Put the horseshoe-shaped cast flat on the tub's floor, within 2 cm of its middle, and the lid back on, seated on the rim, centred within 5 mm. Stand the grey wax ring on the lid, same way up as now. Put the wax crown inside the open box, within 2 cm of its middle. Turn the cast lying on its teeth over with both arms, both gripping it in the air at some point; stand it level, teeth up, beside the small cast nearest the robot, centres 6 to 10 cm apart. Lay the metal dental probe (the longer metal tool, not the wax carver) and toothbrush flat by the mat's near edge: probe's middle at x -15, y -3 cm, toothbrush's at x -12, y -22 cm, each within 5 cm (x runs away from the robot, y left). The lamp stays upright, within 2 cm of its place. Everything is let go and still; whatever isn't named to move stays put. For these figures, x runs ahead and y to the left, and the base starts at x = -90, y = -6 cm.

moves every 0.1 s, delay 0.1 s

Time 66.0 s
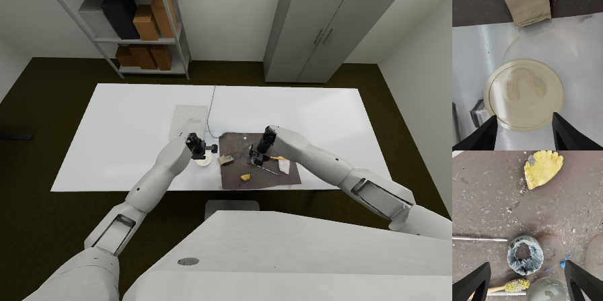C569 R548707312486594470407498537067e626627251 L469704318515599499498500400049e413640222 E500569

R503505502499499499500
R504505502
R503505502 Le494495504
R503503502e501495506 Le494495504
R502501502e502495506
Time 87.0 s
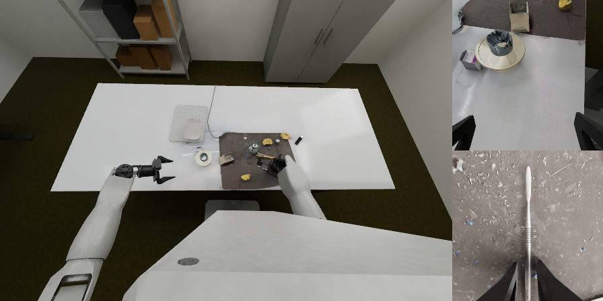C569 R572727299497600501543501590015e588650193 L432695295579557520525499403089e402628183 E500569

R498499500500499500493
R501499500500500500495
R503499500500500499495
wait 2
R501494500500500500504
R501489500
R500473499
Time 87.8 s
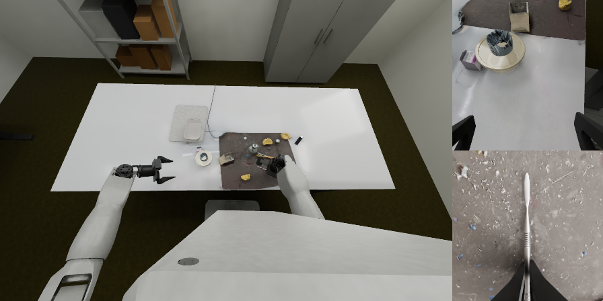C569 R571726299496600500542501591005e587650193 L432695295579557520525499403089e402628183 E500569

R501457501
R502469502
R503488502e500499498
R502499499e495499498
R497500498
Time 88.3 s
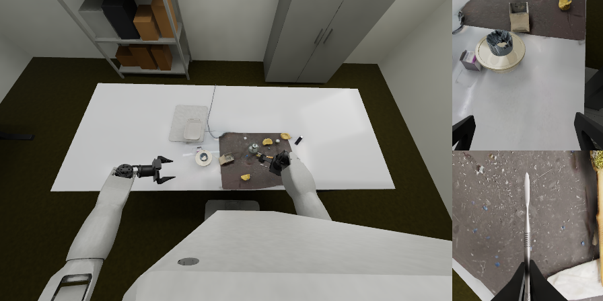C569 R572715300497600501542500591005e590649192 L432695295579557520525499403089e402628183 E500569

R497499498
R498499498
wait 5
R487499493500497500500
R474499486500493500500
R466500482500491501500
